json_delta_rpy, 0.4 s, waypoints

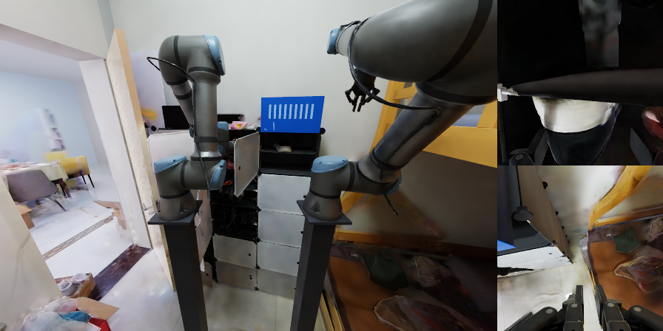R 224 -518 427, 31 -13 -94, -37 -93 0, 16. L 548 -4 207, 81 -59 -2, 59 81 0, 87. Camera -562 6 387, 95 0 -30, 0 -100 0

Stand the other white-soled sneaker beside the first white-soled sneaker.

{"right": {"rotation": {"roll": -0.1, "pitch": 0.0, "yaw": -0.1}}, "left": {"position": {"x": 15.8, "y": -7.4, "z": -1.9}, "rotation": {"roll": -0.5, "pitch": -0.6, "yaw": 1.4}}}
